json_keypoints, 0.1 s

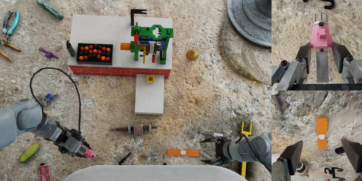R 177 -233 67, 3 48 -87, -100 5 -1, 63. L 178 191 43, -34 -54 -77, -85 53 0, 32. Camera 104 12 1201, 26 0 -97, -1 -100 0
{"right": {"points": [173.8, -290.7, 172.4, 218.7, -234.5, 67.7, 135.5, -230.6, 67.2]}, "left": {"points": [218.3, 255.6, 135.5, 155.6, 204.7, 43.1, 199.4, 177.2, 43.0]}}

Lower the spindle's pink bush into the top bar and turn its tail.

{"right": {"points": [173.8, -290.4, 172.3, 219.0, -234.3, 67.6, 135.2, -230.4, 67.1]}, "left": {"points": [238.5, 221.8, 190.4, 196.2, 169.0, 90.8, 212.3, 157.2, 92.2]}}
